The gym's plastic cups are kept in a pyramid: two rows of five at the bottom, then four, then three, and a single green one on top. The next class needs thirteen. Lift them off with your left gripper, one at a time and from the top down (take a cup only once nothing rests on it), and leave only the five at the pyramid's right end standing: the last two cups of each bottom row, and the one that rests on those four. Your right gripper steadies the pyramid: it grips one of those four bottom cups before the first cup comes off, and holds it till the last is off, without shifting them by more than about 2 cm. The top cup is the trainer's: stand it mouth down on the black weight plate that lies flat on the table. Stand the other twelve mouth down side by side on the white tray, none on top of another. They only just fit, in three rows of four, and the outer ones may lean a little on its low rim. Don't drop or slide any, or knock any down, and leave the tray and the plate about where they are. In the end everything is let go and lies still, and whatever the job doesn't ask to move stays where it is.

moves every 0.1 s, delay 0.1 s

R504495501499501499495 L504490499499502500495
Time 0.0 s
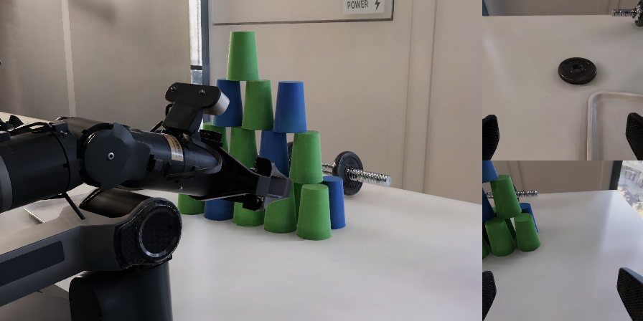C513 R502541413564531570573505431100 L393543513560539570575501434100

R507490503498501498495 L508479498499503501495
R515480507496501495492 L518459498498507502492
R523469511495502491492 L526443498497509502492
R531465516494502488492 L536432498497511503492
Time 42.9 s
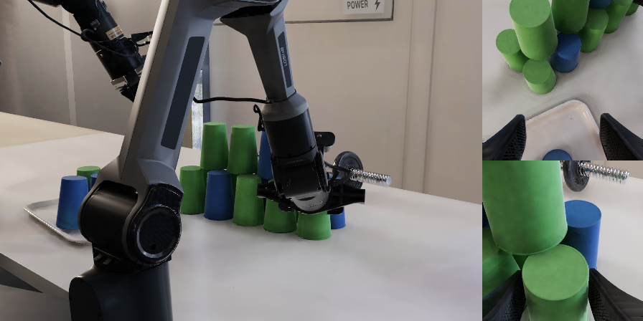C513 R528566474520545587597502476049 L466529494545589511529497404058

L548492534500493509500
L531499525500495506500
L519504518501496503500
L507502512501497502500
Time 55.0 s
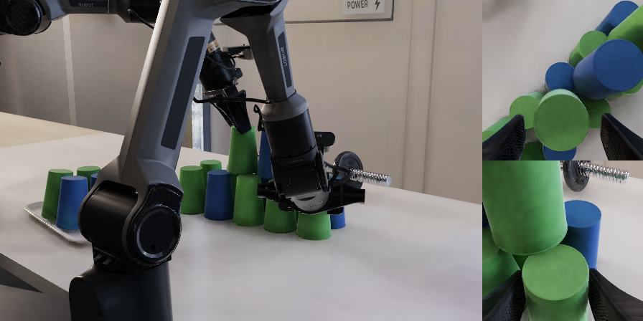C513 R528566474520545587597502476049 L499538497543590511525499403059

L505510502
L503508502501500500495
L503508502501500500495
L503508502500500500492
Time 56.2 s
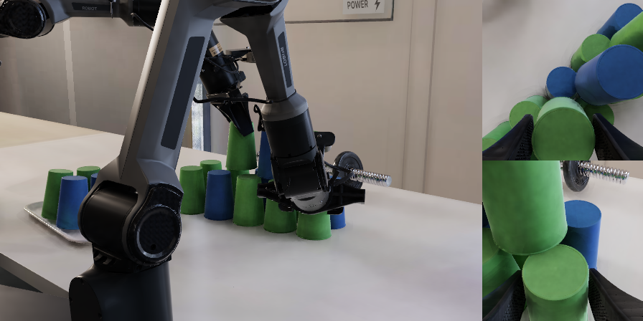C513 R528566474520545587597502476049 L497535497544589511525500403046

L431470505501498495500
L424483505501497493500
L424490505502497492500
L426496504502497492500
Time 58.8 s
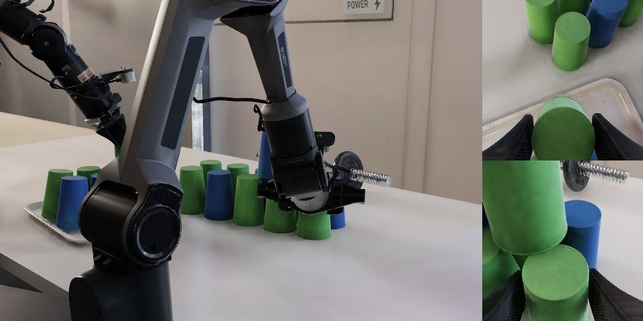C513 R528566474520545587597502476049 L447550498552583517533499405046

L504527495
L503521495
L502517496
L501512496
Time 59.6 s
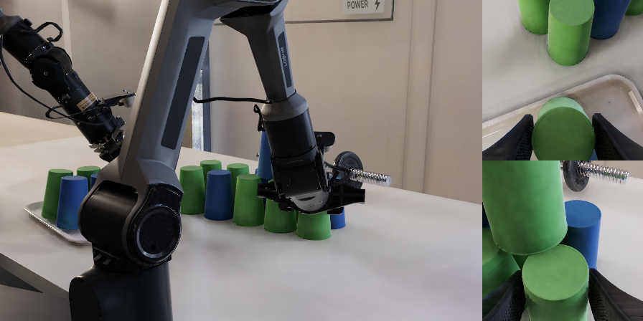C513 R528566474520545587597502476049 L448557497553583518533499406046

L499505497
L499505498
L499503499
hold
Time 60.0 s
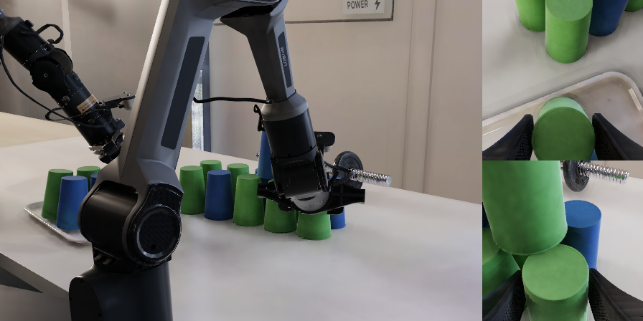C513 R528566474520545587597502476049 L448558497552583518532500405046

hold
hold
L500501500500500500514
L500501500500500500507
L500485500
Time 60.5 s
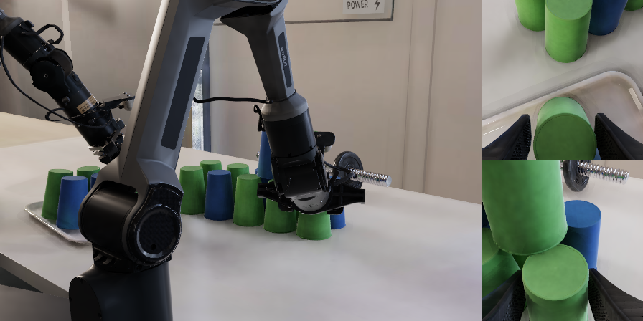C513 R528566474520545587597502476049 L448558497552583518532500405053

L500470500
L515447498500502499507
L530430496500503498507
L551433492500506498500
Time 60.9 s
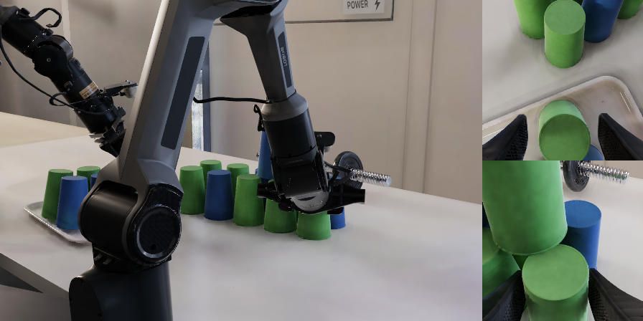C513 R528566474520545587597502476049 L450550496552584517531500405057

L563442490500507499500
L573459487500508500500
L576471486500508501500
L577477486499507500500
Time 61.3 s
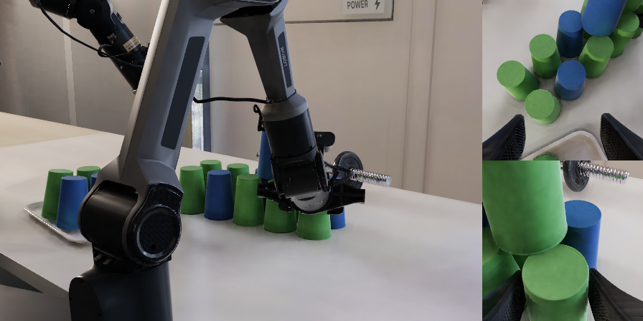C513 R528566474520545587597502476049 L476531493556582513523500403059

L577480486499507500500
L567485488499505500500
L558490490500504500500
L538498493
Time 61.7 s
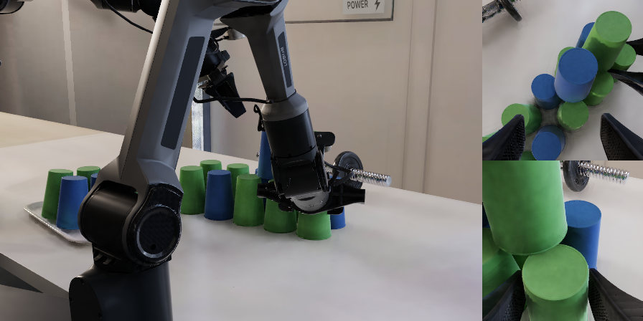C513 R528566474520545587597502476049 L499528490557582510517500401059

L524504496
L510502498
L504498500
L500493501
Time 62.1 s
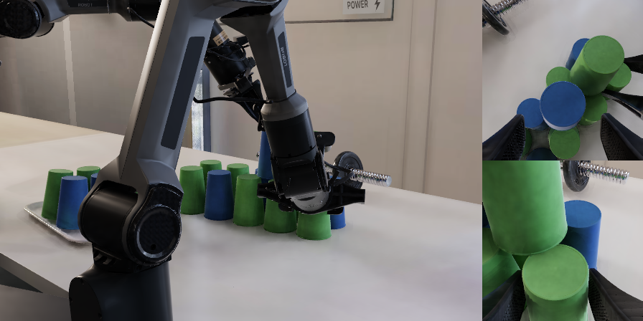C513 R528566474520545587597502476049 L507531488556582509515500401059

L500491500
L500491500
L499492500
L499494501
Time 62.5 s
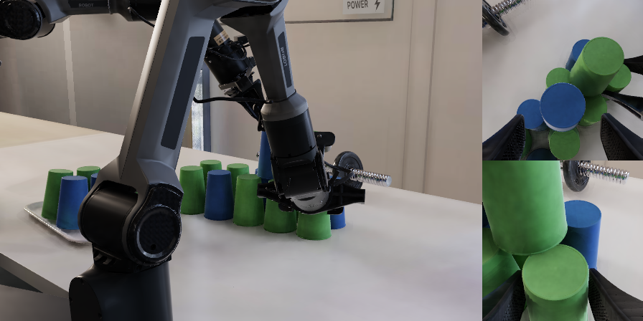C513 R528566474520545587597502476049 L508530488556582509515500401059

L499496501
L500496500
L500496501
L500497501
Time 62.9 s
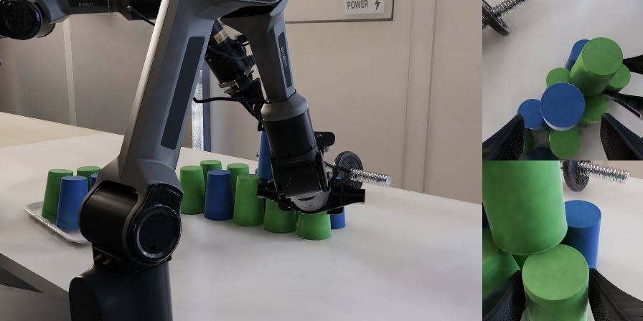C513 R528566474520545587597502476049 L507530488556582509515500401059

L500498501
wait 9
L504508500
L509515501
L515524501
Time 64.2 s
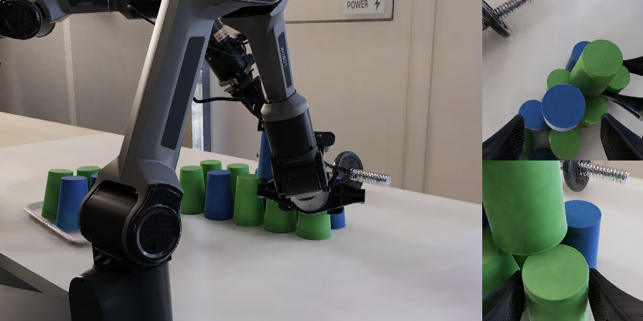C513 R528566474520545587597502476049 L508530488557582509515500401059

L519532502
L517531501
L514525501
L510514500
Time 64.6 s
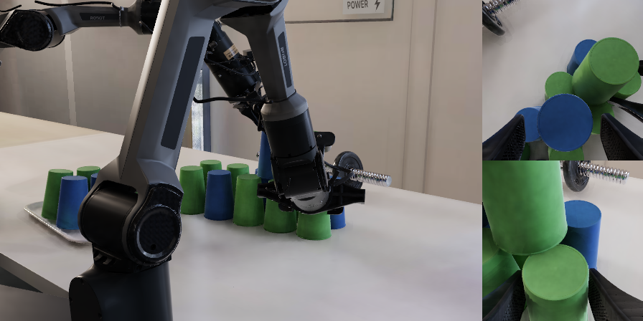C513 R528566474520545587597502476049 L511538489555583509515500401059

L507507500
L506504499500500499495
L505504499500500499495
L504505499500500499492
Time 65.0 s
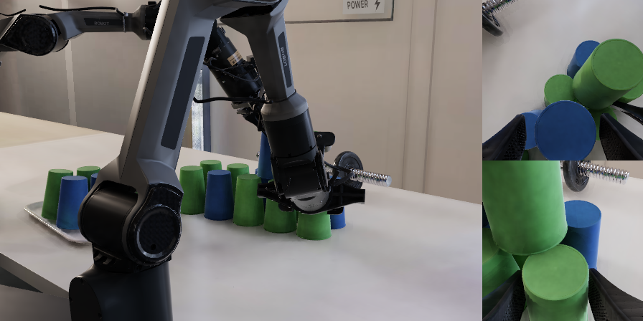C513 R528566474520545587597502476049 L513539489556582509515500401057

L502507499500500500492
L502506499500500500492
L501506499500500501492
L499495499500500501492
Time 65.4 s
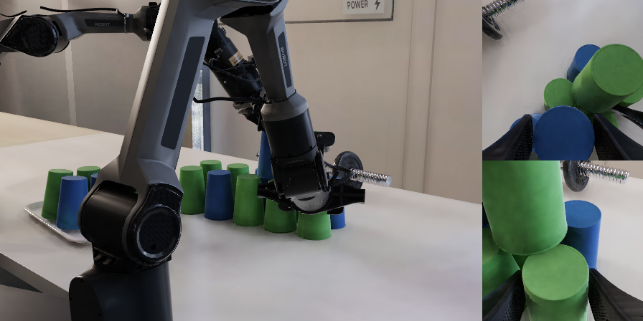C513 R528566474520545587597502476049 L514539489557582509515500401046

L498483499500500501492
L477471505500499500495
L456461511500498499495
L435465519501496497506
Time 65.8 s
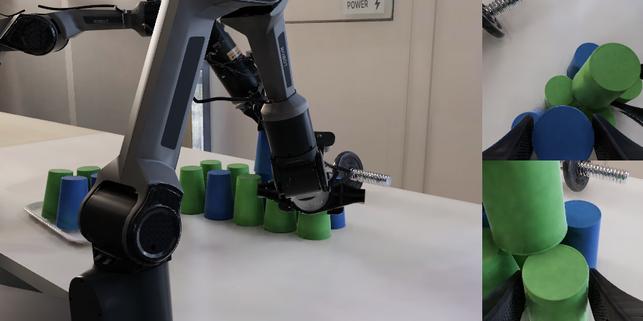C513 R528566474520545587597502476049 L510536489555583509515500401045

L425470525501495494500
L420481527502494493500
L418489527502493493500
L418493526502492493500
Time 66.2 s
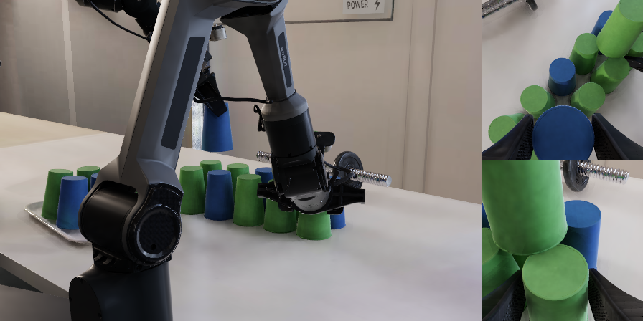C513 R528566474520545587597502476049 L481528498558580514522501403045

L418495525502491493500
L419497525503490494500
L419499525503488494500
L431506521502490496500
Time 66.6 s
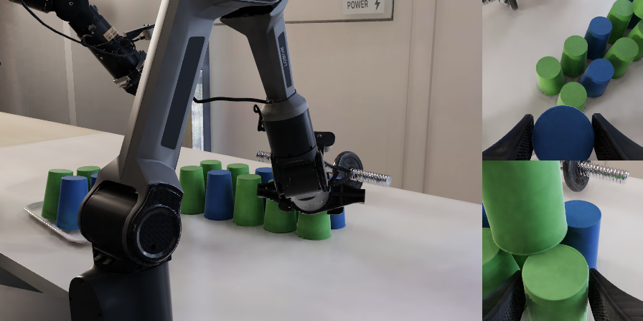C513 R528566474520545587597502476049 L457528505560577521532501405045

L441512518502492497500
L465517510501496498500
L482518504
L495511501
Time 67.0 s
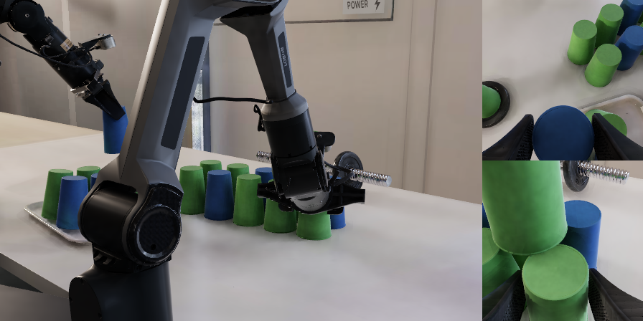C513 R528566474520545587597502476049 L439533510559576527540501408045

L499503501
L500498502
L499498501
L499498501
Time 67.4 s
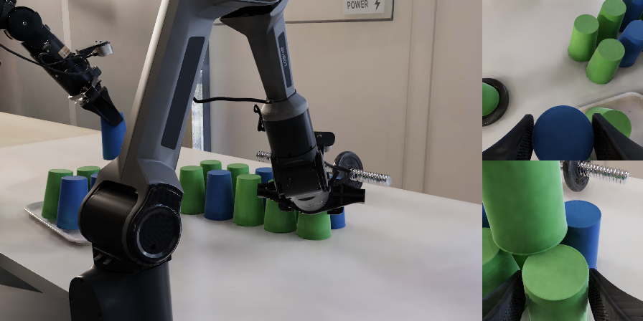C513 R528566474520545587597502476049 L438535510560575527540501408045

L499498501
hold
hold
hold
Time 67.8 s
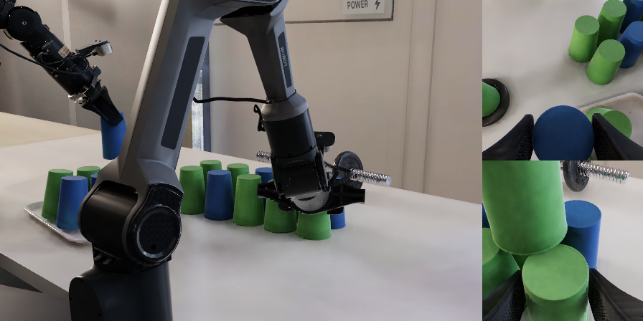C513 R528566474520545587597502476049 L438534510560575527540501408045

hold
hold
L500509499
L501517499
L501533497
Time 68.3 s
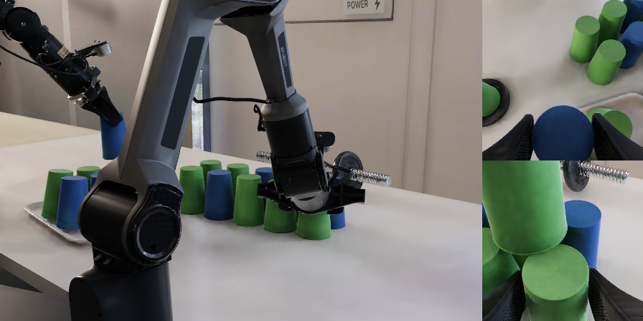C513 R528566474520545587597502476049 L438535510561574528540501408045

L502546496
L502548495
L503543495
L503532497
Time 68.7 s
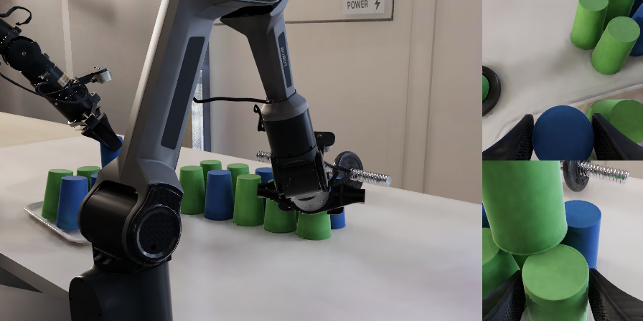C513 R528566474520545587597502476049 L438548510560575528541501409045

L503526497
L503520497
L502517496
L502511497
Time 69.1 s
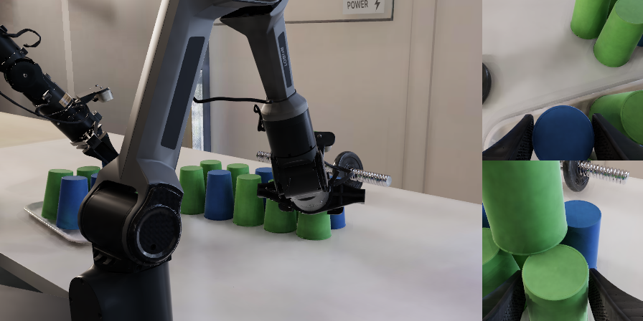C513 R528566474520545587597502476049 L438556509561574528541501409045

L501507497
L500505497
L500505497
L500505497
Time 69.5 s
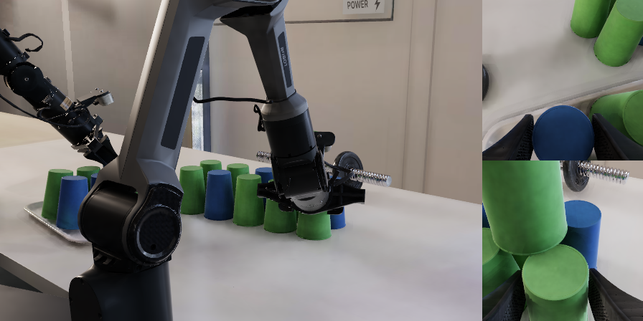C513 R528566474520545587597502476049 L438557509561574529541501409045

L500505497
L500504497
L500502498
hold
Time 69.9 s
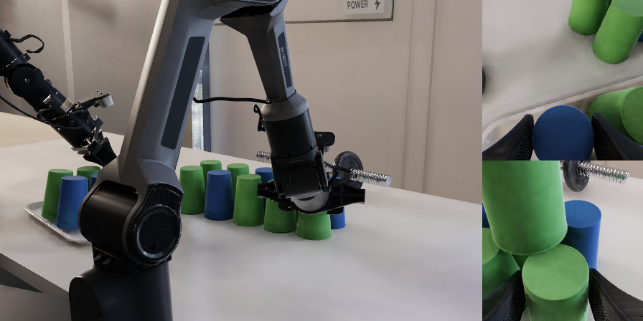C513 R528566474520545587597502476049 L438558509561574528540501409045

hold
hold
L500501500500500500514
L500501500500500500507
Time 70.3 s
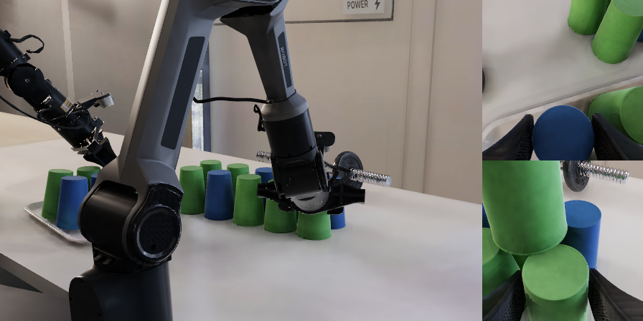C513 R528566474520545587597502476049 L438558509561575528540501408047

L500487501
L499472501
L522462496497502505506
L545457492494503511507
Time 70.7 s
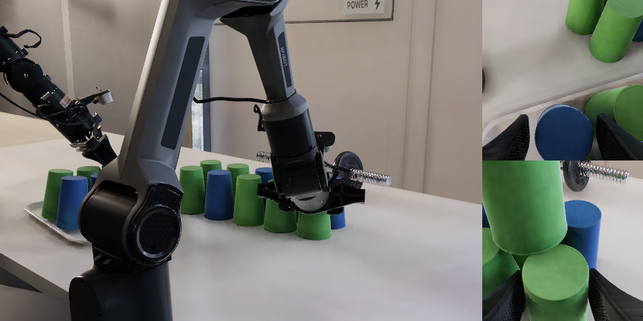C513 R528566474520545587597502476049 L439555508560576526539501408054

L562469490492503518500
L567485487491503524500
L558501488492502521500
L548508490494501516500
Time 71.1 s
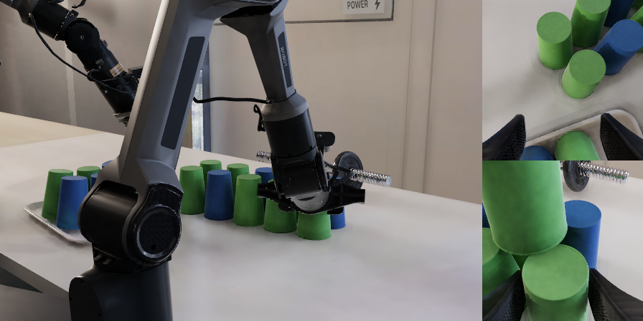C513 R528566474520545587597502476049 L460545505547587517535499406059

L530512495497500509500
L519513499499499505500
L508507501
L504500502
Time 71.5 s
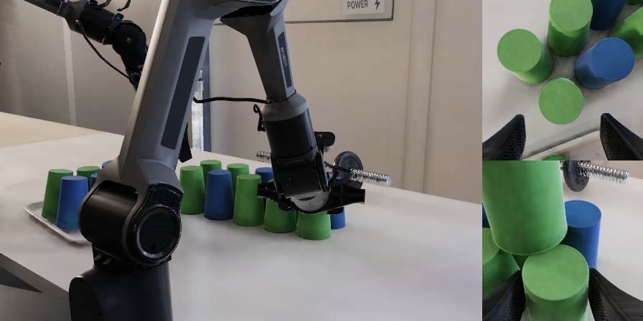C513 R528566474520545587597502476049 L471552502536592512534499406059

L502495503
L502493503
L501494503
L500494503
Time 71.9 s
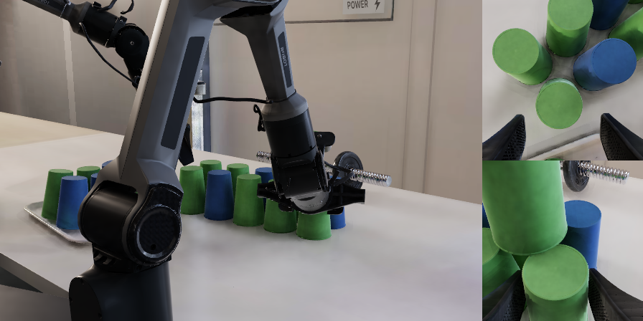C513 R528566474520545587597502476049 L472552502537592513534499406059

L500495502
L500497502
L500497501
L500498501
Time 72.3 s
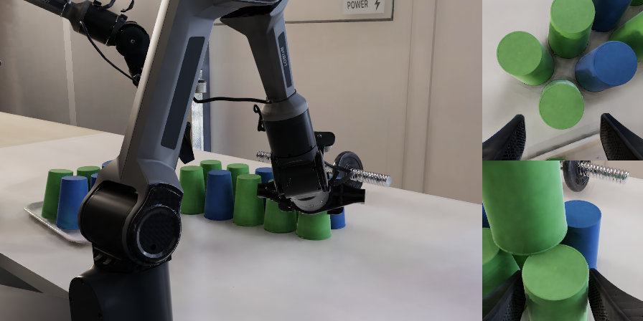C513 R528566474520545587597502476049 L472551502536592513535500406059

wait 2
L503506501
L506514502
L509524504
L512531505
L511528504
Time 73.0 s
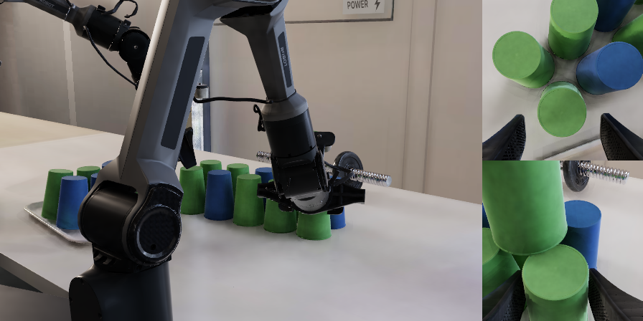C513 R528566474520545587597502476049 L474556503536592513535500406059

L509522504
L506513502
L504507502
L503504501500500499495
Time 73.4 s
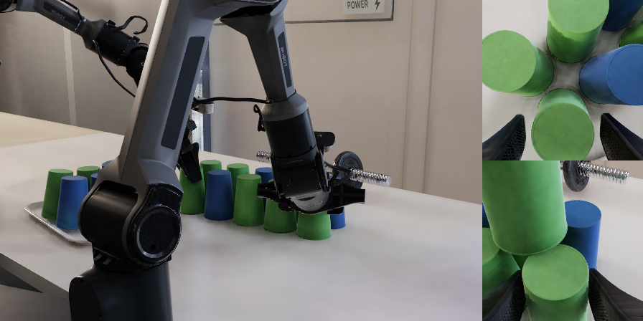C513 R528566474520545587597502476049 L475561504535593513535500406059

L503503501500500499495
L503504501500500499492
L503504501500500499492
L502502501500500499492
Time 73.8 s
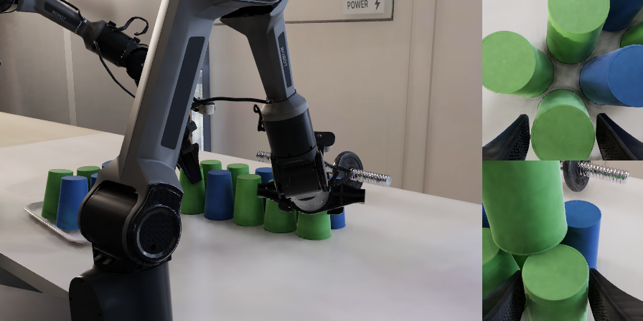C513 R528566474520545587597502476049 L475561504536592513535500406051

L501501501500500499492
L500491500500500500492
L498481500500500500495
L491458500500499501495
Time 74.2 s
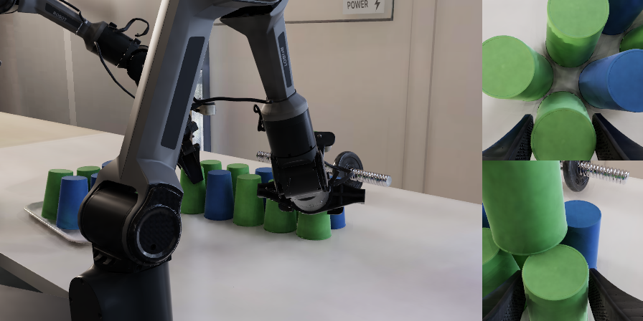C513 R528566474520545587597502476049 L476561504537592513535500406046

L484438501500498501506
L465430502500496501500
L448432502500495501500
L430449502500492502500
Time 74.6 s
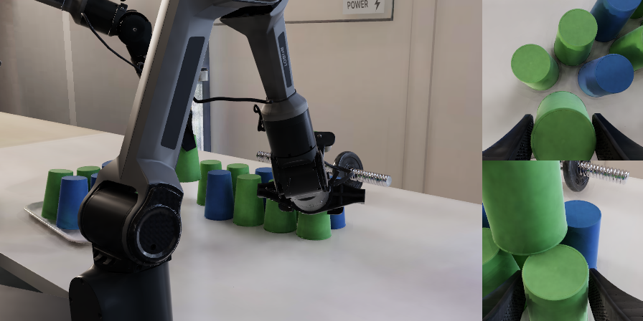C513 R528566474520545587597502476049 L469539505538591515537500407045

L417466502500490504500
L410483502500488504500
L407491503500487504500
L409497503500485503500
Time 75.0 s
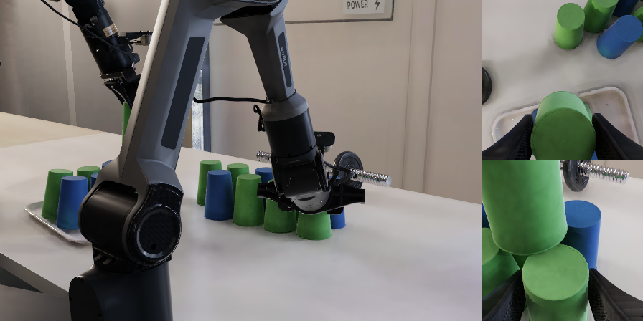C513 R528566474520545587597502476049 L443529505535592520548501412045

L410500503500484503500
L422508504500486503500
L434515504500489503500
L459521504500494503500
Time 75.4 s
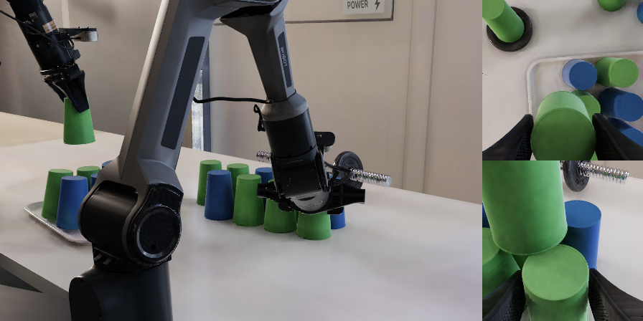C513 R528566474520545587597502476049 L418529507531592526562502421045

L479523502499498502500
L493516501
L498508500
L499503499
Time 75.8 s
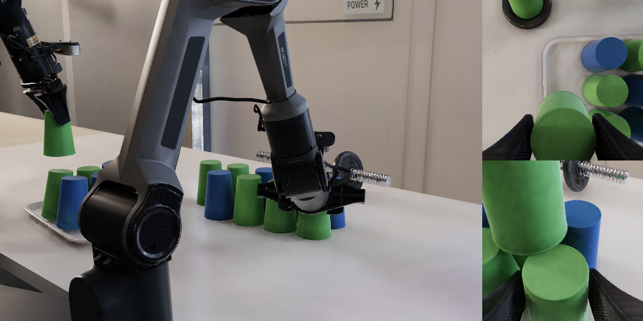C513 R528566474520545587597502476049 L413534509528592526563503423045

L498503498
L498503498
L498502498
hold
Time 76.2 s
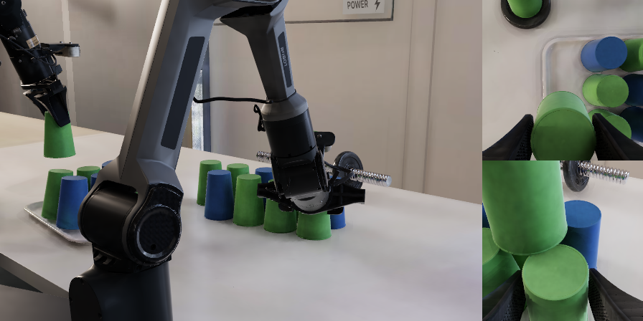C513 R528566474520545587597502476049 L413535508528592526563502422045

hold
hold
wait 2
L502508501
L504517502
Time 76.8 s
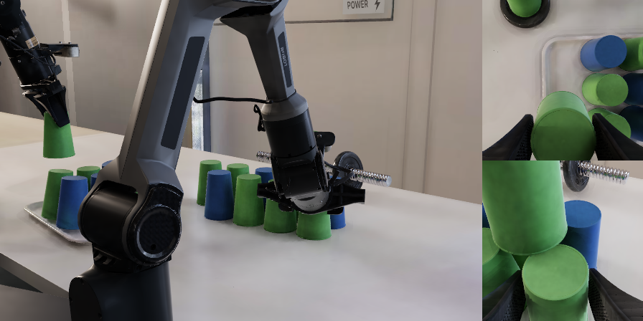C513 R528566474520545587597502476049 L413535508529592526563502422045

L509533505
L513545507
L514547507
L513542507
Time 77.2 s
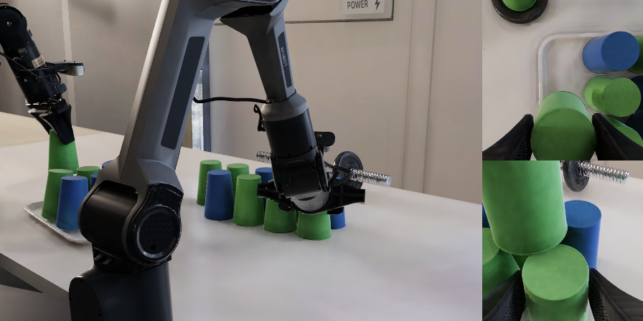C513 R528566474520545587597502476049 L415546509528593525563502423045

L511532506
L509525505
L507519503
L506516502
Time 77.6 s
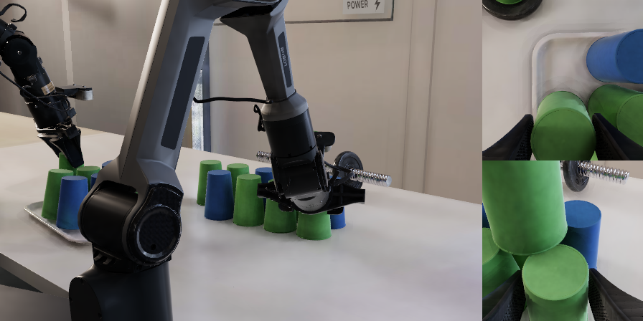C513 R528566474520545587597502476049 L417556511529592526564501423045

L504510501
L502506500
L501504499
L501503499
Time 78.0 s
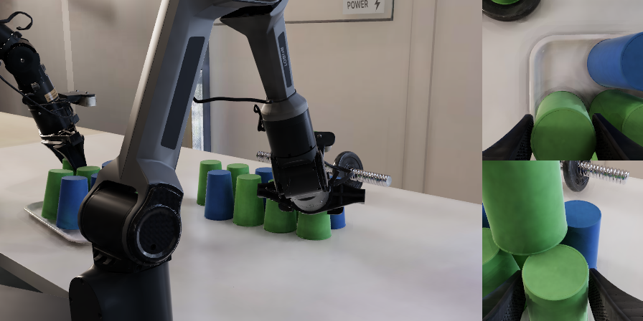C513 R528566474520545587597502476049 L418558512529592526564501423045

L500503499
L500503499
L500502499
hold
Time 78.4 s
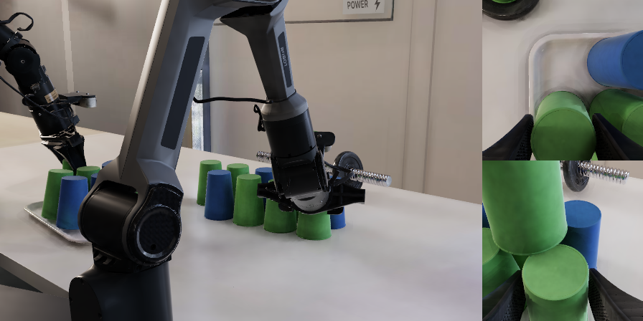C513 R528566474520545587597502476049 L418559512529592526563502423045

hold
hold
hold
L500500500500500500514
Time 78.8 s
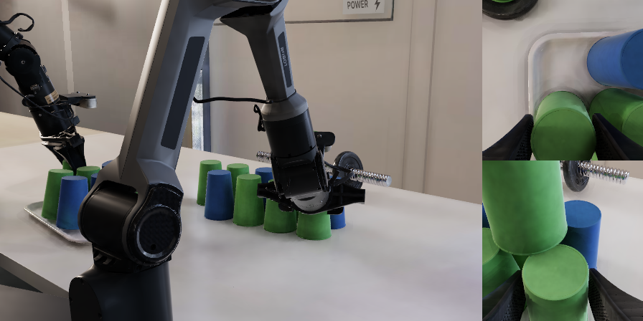C513 R528566474520545587597502476049 L419559512528592526563502423045

L500500500500500500507
L500487501
L499473501
L523463502500503500505
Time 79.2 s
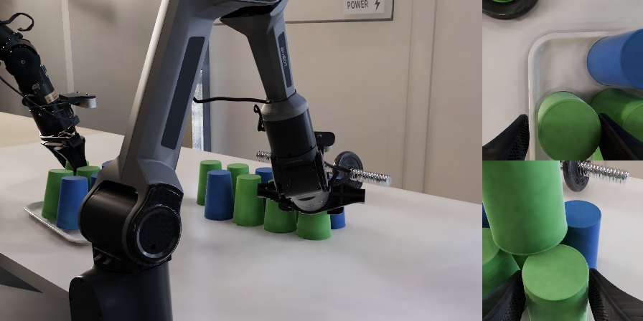C513 R528566474520545587597502476049 L418557511528593526563503422053

L547458503500507499505
L569467504499510499500
L577479503499512499500
L580489502498511500500
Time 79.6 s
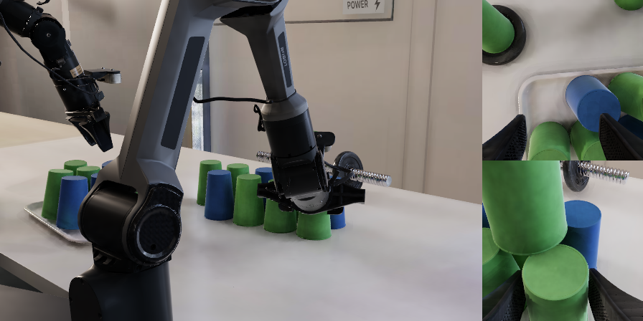C513 R528566474520545587597502476049 L434547514531592524557502418057

L581493502498510500500
L580495502498508499500
L578496502499508499500
L566500502499506499500
